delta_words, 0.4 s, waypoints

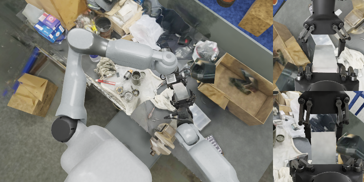R 253 1017 257, 11 62 78, 90 -39 19, 89. L 235 991 278, 42 90 -15, -90 39 -19, 60. Camera 1322, 0 97 25, 100 0 0

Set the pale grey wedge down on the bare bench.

R left 2 down 2 away 1 tipaway 0 close 46 L right 0 close 16
